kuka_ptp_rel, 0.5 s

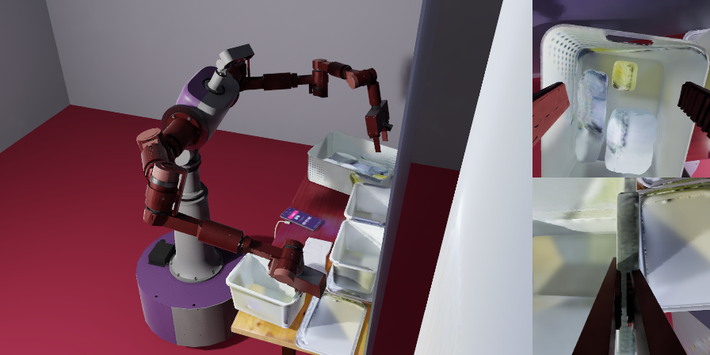R joints 45 33 -33 -65 129 76 -79, 609 -543 131, 0 37 -93, 98 -20 -8, 3. L joints -30 67 -12 -73 -78 91 -39, 757 266 216, 25 -5 -97, -18 -98 1, 92. Base. Head -18 51. Camera 826 -1639 1311, -23 79 -56, 96 28 0

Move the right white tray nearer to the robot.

R: PTP_REL {A1 -1.80, A2 -0.53, A3 0.03, A4 -0.93, A5 0.01, A6 -1.83, A7 -0.65}
R: GRIP(41.4)
